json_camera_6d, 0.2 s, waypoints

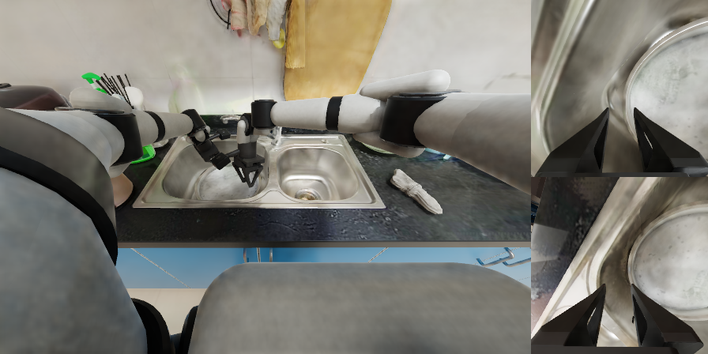R -59 15 557, -4 90 44, -61 -37 70, 39. L -232 -83 733, 4 41 91, 63 70 -34, 37. Base. Camera 426, -1 -70 -72
{"right": {"position": [-0.059, 0.015, 0.557], "rotation": [-0.792, 0.243, -0.560, -0.610, -0.368, 0.702], "gripper": 0.039}, "left": {"position": [-0.232, -0.083, 0.733], "rotation": [0.778, -0.583, 0.234, 0.627, 0.700, -0.341], "gripper": 0.037}, "base": [0.000, 0.000, 0.000]}

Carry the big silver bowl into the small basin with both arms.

{"right": {"position": [-0.061, 0.028, 0.573], "rotation": [-0.791, 0.251, -0.558, -0.611, -0.371, 0.699], "gripper": 0.040}, "left": {"position": [-0.231, -0.083, 0.733], "rotation": [0.778, -0.583, 0.234, 0.627, 0.700, -0.341], "gripper": 0.038}, "base": [0.000, 0.000, 0.000]}
